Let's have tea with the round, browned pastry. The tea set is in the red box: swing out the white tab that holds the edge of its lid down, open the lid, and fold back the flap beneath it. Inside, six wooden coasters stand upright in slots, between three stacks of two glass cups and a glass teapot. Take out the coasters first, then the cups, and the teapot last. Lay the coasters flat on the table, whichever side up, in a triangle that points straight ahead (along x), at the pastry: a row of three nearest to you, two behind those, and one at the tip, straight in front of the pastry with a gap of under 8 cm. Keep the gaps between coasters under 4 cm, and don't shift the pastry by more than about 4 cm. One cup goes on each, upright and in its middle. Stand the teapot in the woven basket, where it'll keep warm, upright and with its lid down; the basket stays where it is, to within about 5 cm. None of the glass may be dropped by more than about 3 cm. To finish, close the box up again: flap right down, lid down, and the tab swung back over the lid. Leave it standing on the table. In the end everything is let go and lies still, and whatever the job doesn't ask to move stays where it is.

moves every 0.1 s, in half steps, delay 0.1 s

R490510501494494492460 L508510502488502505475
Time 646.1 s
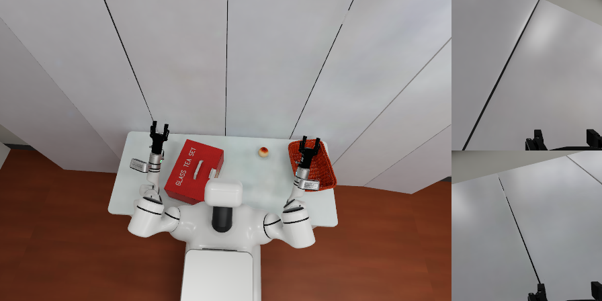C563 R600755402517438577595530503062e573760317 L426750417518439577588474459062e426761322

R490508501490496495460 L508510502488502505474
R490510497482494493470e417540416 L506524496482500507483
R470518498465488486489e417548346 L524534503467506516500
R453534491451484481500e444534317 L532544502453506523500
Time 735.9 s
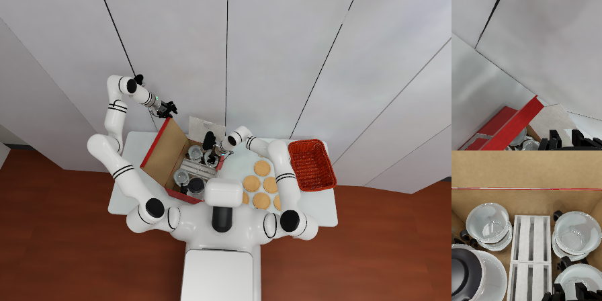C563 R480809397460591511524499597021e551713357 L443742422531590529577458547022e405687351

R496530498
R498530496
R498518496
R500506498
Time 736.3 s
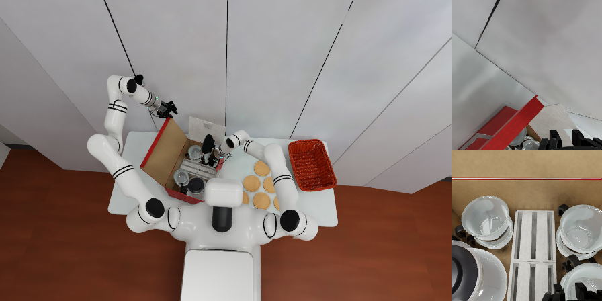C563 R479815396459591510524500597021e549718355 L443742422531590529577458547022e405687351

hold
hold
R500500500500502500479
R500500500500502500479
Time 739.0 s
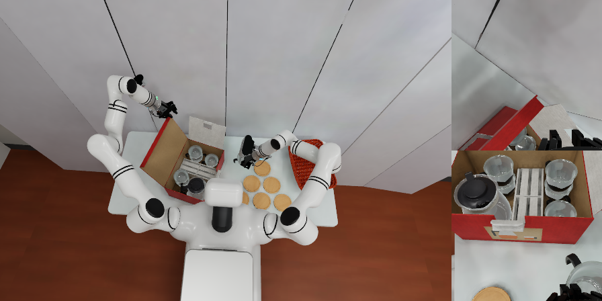C563 R525801387460591510523500597005e594703347 L443742422531590529577458547022e405687351

R607568510
R591566507
R574562504
R540558504
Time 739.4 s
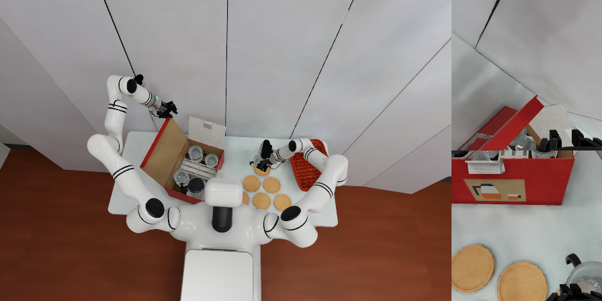C563 R546815390460591510524499597005e600713340 L443742422531590529577458547022e405687351

R518558501
R496544498
R494530500
R494512504
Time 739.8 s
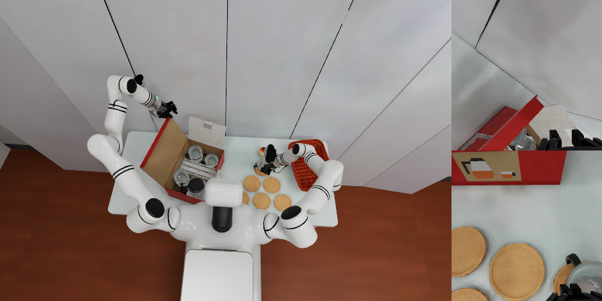C563 R551825389460591510525501597005e599721339 L443742422531590529577458547022e405687351

R496502504
R498500504
R498500504
R498500504
hold
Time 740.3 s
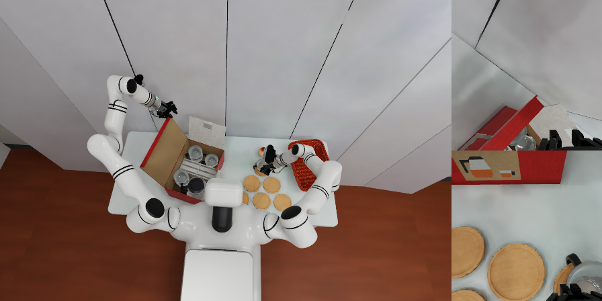C563 R550826390459591510525501597005e599723339 L443742422531590529577458547022e405687351

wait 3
R500498500502500500524
R500498500502500500524
R502500500500500500518
hold
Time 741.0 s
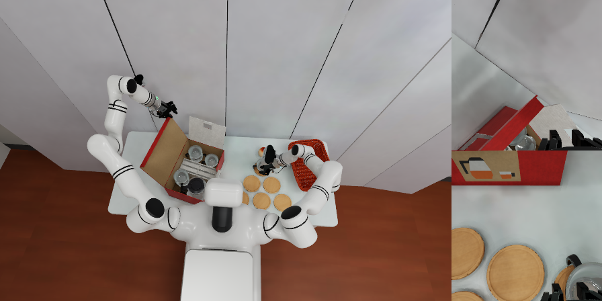C563 R551826390459591511525500597028e599723339 L443742422531590529577458547022e405687351

hold
hold
hold
R500476502
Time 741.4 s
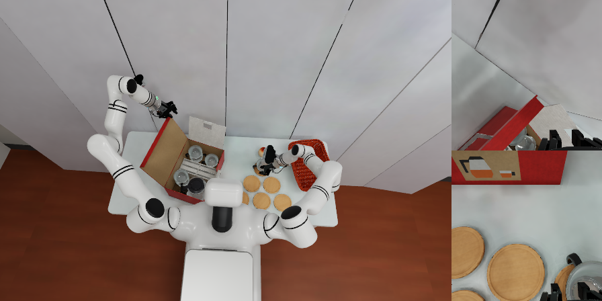C563 R550826390459591510524500597028e599722339 L443742422531590529577458547022e405687351

R500454500
R496444504
R490444505502502500500
R460450506502504504500
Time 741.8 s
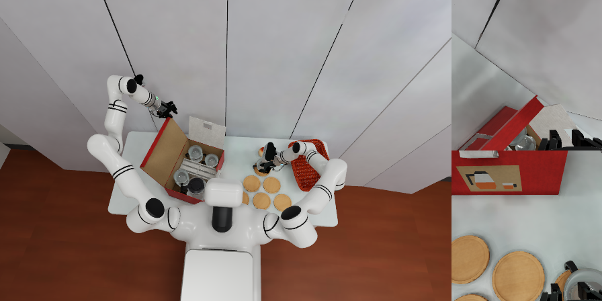C563 R548816390458590511526500597028e601716339 L443742422531590529577458547022e405687351

R438458509504508504500
R407458513504508506500
R391452516506508508500
R379450517507508510500
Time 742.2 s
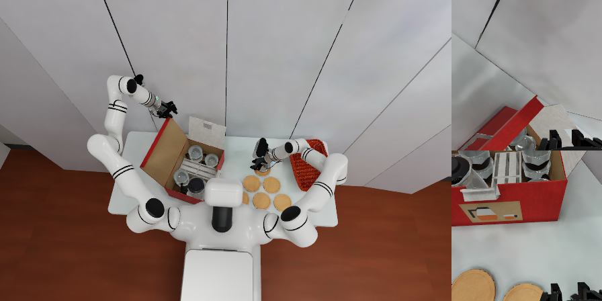C563 R534809391456589515533500594028e599710342 L443742422531590529577458547022e405687351

R377452515506508508500
R375454515506508508500
R371456515506506508500
R369466513506506508500
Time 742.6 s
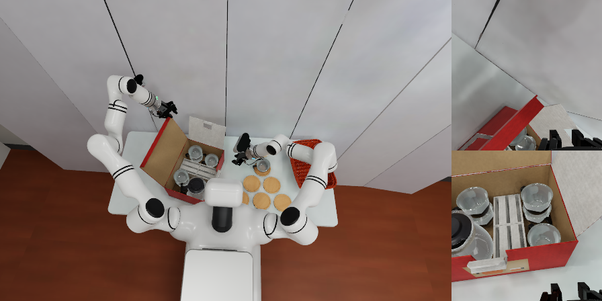C563 R510800395453585522542500591028e588704350 L443742422531590529577458547022e405687351

R366472511506506508500e416506533
R364484511506506508500e411526527
R368500511506506508500
R374516507504506506500
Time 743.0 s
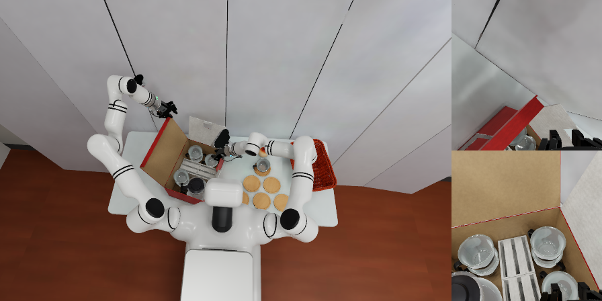C563 R484795399449581529550500587028e571704356 L443742422531590529577458547022e405687351

R378522507504506506500
R406526503502506506500
R428524500502504504500e441546489
R466516500e471532492
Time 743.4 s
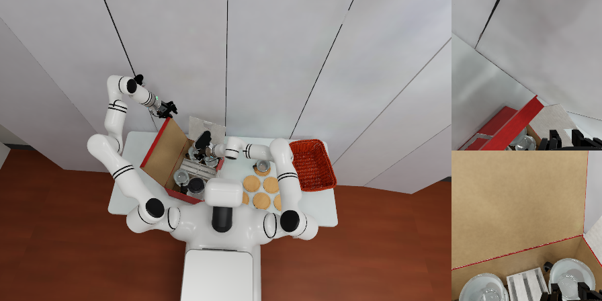C563 R463798402448578534555500584028e553711357 L443742422531590529577458547022e405687351

R490512493
R504506500
hold
hold
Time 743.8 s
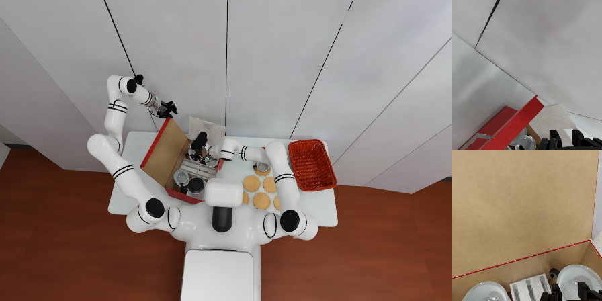C563 R460800401448578535555500584028e550715356 L443742422531590529577458547022e405687351

hold
R490518507
R481532513
R467544512
R459550512
R468548504
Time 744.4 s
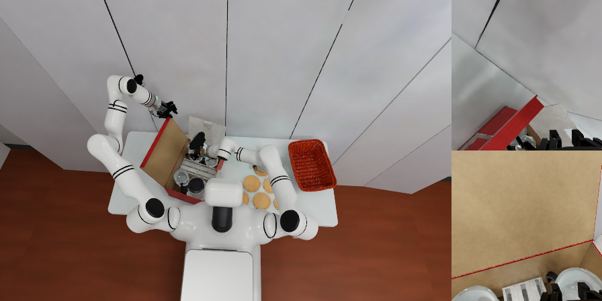C563 R457806406448578536555498584028e544720354 L443742422531590529577458547022e405687351

R479540491
R490532493
R496530496
R498518496
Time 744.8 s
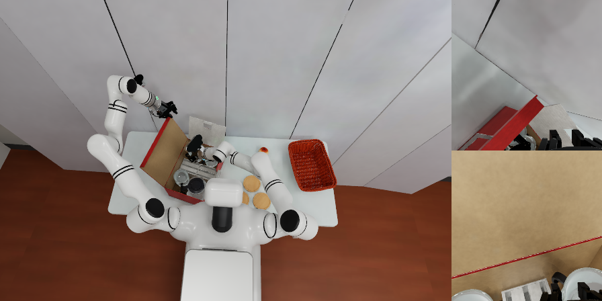C563 R454814406448578535555499584028e537726350 L443742422531590529577458547022e405687351

R498506496
hold
hold
R498500500500500502472
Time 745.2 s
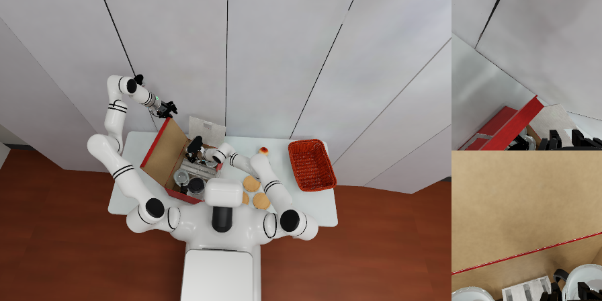C563 R454816405448578535555499584028e536728348 L443742422531590529577458547022e405687351

R498500500500500502472
R500500500500498500484
R500500500500498500495
R500500502500500500495
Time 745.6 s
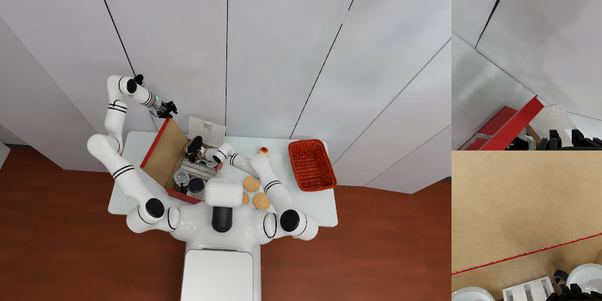C563 R454816405447578534554500584006e536728348 L443742422531590529577458547022e405687351

R500500500500500500495
hold
hold
R500476500
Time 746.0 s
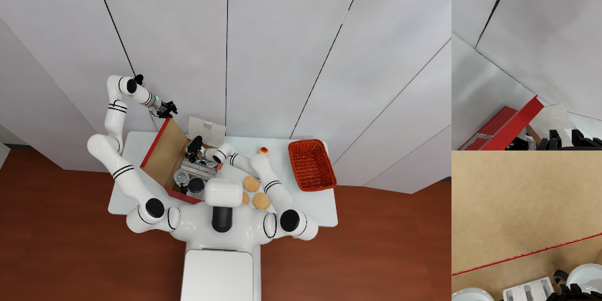C563 R454816405447578534555500584006e537727349 L443742422531590529577458547022e405687351

R500450500
R501414510
R503394512
R512406507
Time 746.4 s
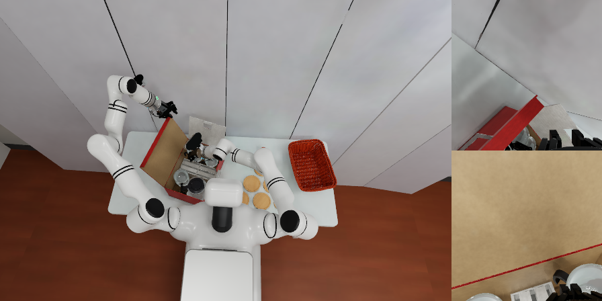C563 R453805404447578533555501584006e541720353 L443742422531590529577458547022e405687351

R520428501504496500495
R549452483502492498495
R568460470502490500495
R604472464502486500495
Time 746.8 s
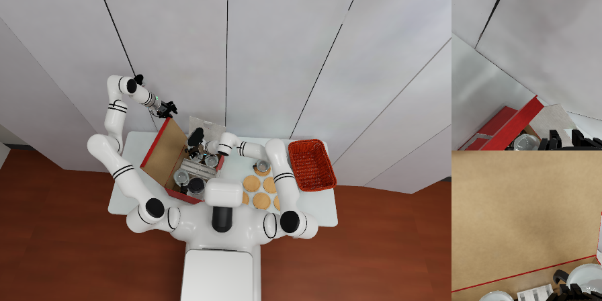C563 R458792400446578531550501586006e552709357 L443742422531590529577458547022e405687351

R622474463502486500495
R637486472500488500495
R637492476502488500495
R641508484498494502495
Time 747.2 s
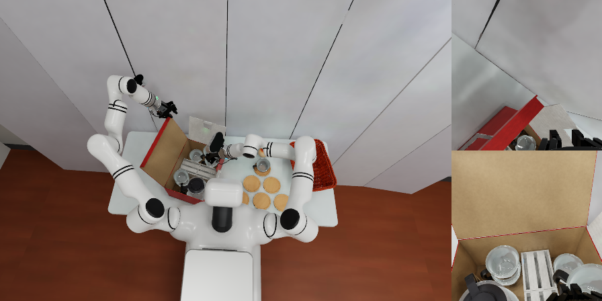C563 R485788390442578524537499593006e579704353 L443742422531590529577458547022e405687351

R639518484498494502495
R639528486498500500495
R637536482496500500495
R635542475
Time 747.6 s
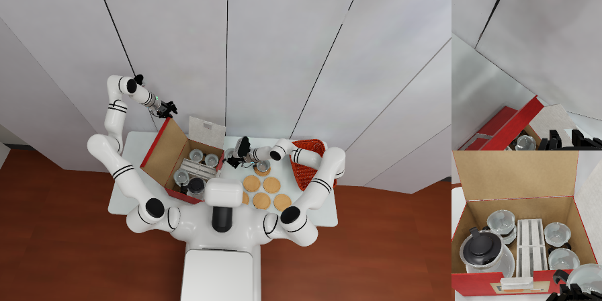C563 R508792387440578521531498595006e599706342 L443742422531590529577458547022e405687351

R632546467496508500495
R630546453496508500495
R625544445496508500495
R621552439496512500495
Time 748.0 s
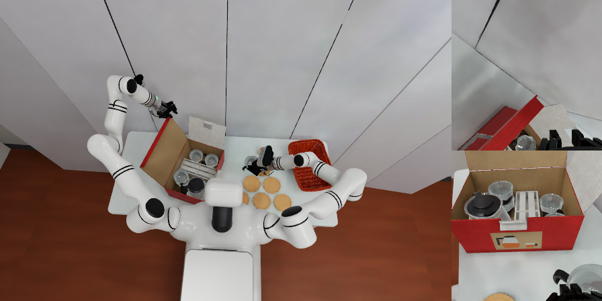C563 R536801378440577521532499595006e613713322 L443742422531590529577458547022e405687351

R615558436496512500495
R597570445496512500495
R582578455496512500495
R544576472496510502495
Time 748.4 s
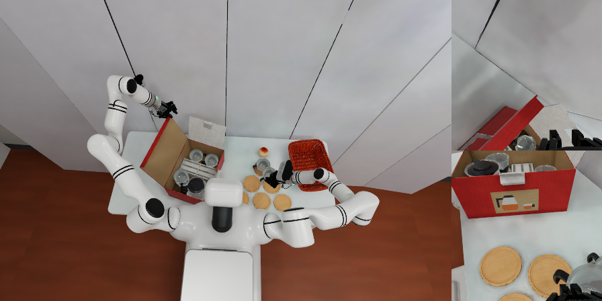C563 R557814368443578525538498593006e618720307 L443742422531590529577458547022e405687351

R521572485498506502495
R500552496
R496536498
R494516500
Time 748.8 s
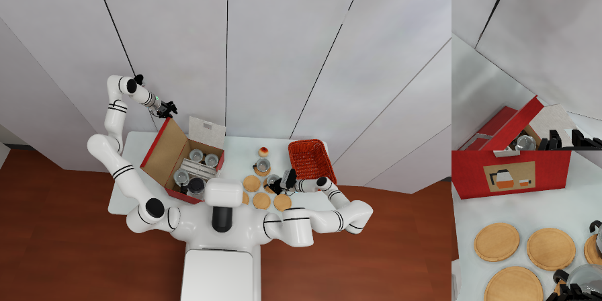C563 R560825366443578526540499592006e616728303 L443742422531590529577458547022e405687351

R498506500
hold
hold
hold
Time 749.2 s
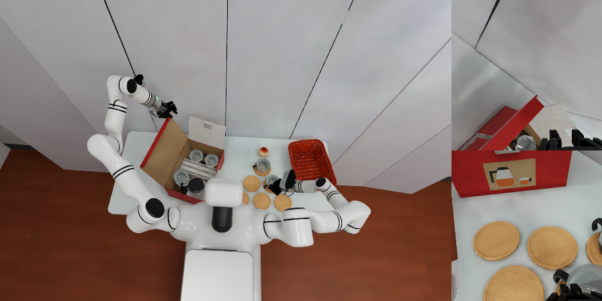C563 R560826366443578526540500592006e615729303 L443742422531590529577458547022e405687351

hold
R500500500500502500521
R500500500500502500521
R500500500500500500517
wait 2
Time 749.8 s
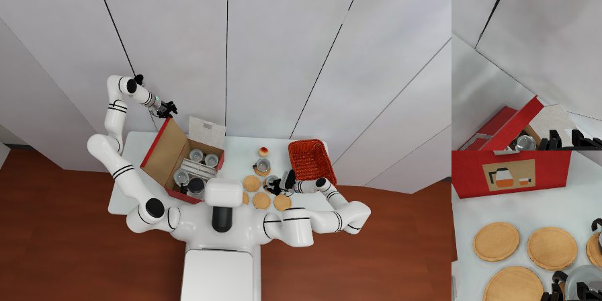C563 R560826366443578526541500591026e615729303 L443742422531590529577458547022e405687351

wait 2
R498474502
R498450502
R494442506500498500500
R486446509498498498500
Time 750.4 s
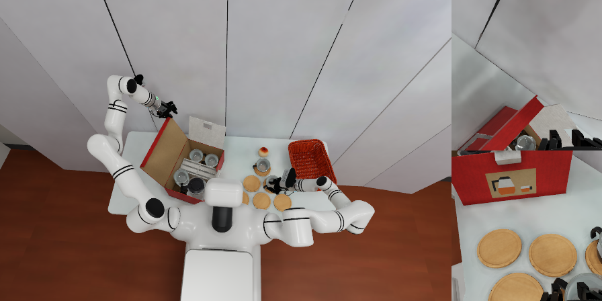C563 R558819366442578525541500591026e617724304 L443742422531590529577458547022e405687351

R451452521496498498500
R428458530494496498500
R400452542496492498500
R386450548496492498500
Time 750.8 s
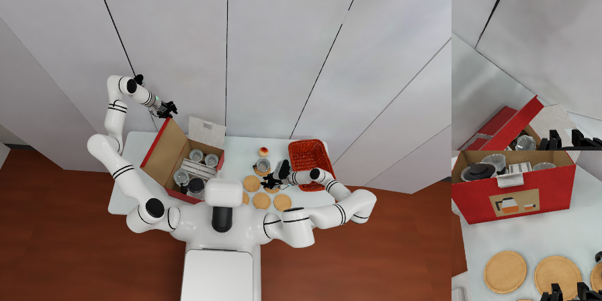C563 R545810371443579520541506591026e615717315 L443742422531590529577458547022e405687351

R377448549498490498500
R374450545498492498500
R370452533498492498500
R365452527500494498500
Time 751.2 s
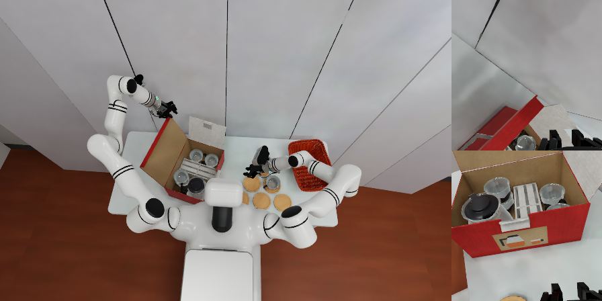C563 R521801380443581515539510592026e605710335 L443742422531590529577458547022e405687351

R363458516502494498500e407454589
R360462510504496498500
R358474504506498496500
R356484500508498496500
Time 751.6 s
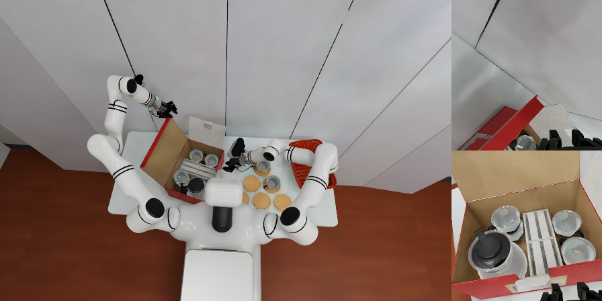C563 R498795382445582516541510591026e588704350 L443742422531590529577458547022e405687351

R357500488508496494500e370510541
R357510486508498494500e367528525
R367526481506500494500
R373532483506500494500
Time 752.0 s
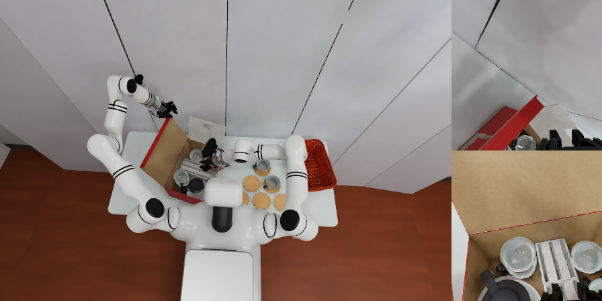C563 R470795383448583521543504590026e563705357 L443742422531590529577458547022e405687351

R399530486506500496500
R423526484
R464516492
R488506493
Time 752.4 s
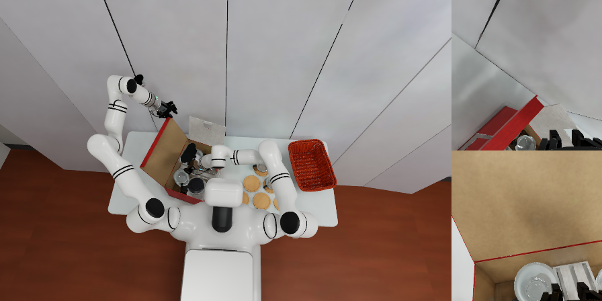C563 R452800381450583524544500590026e543710356 L443742422531590529577458547022e405687351

hold
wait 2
R492516504
R482532509
R472548508500500498500
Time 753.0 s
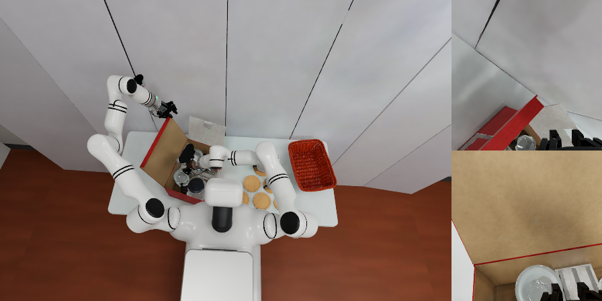C563 R450802383450583524544500590026e539713354 L443742422531590529577458547022e405687351

R468556506
R476548497
R487540491
R496534494
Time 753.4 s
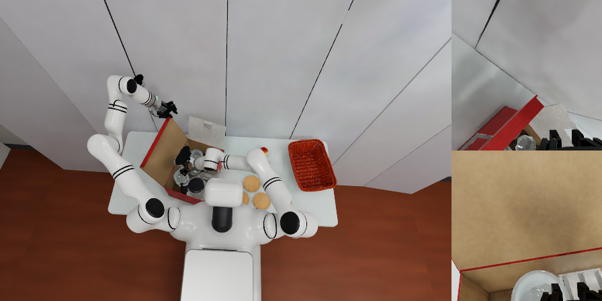C563 R446811384451584525544499590026e533719351 L443742422531590529577458547022e405687351

R500532496
R500518496
R502508498
hold
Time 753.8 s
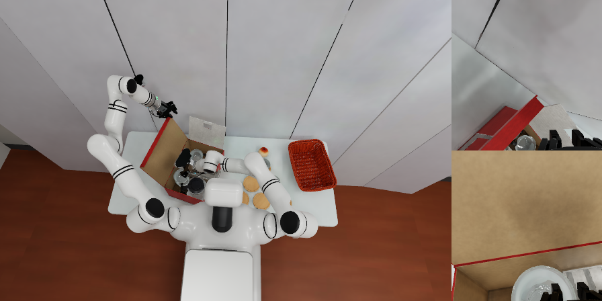C563 R446815383451584524544499590026e532722349 L443742422531590529577458547022e405687351

hold
hold
hold
R500500500500500500474
R500500500500500500474
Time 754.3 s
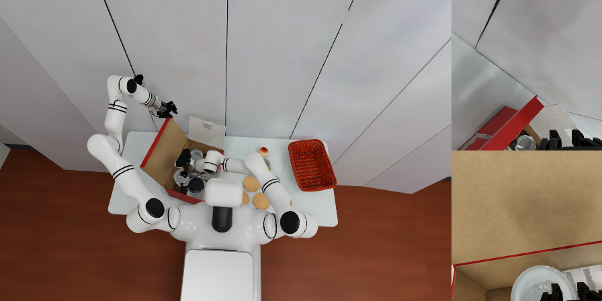C563 R446816384451584524544500590021e532722349 L443742422531590529577458547022e405687351

R500500500500500500485
R500500500500500500495
R500500500500500500495
R500500500500500500495
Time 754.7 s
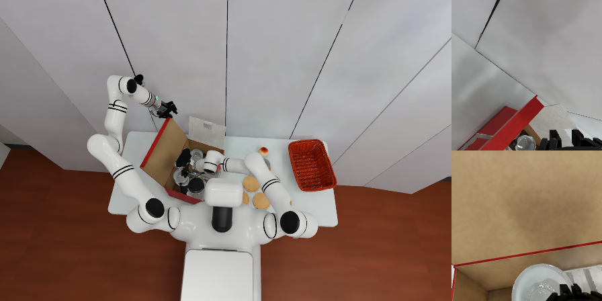C563 R446816383451584524544500590006e532722349 L443742422531590529577458547022e405687351

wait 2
R500476500
R500452500
R498418506
R500398508
R509406510
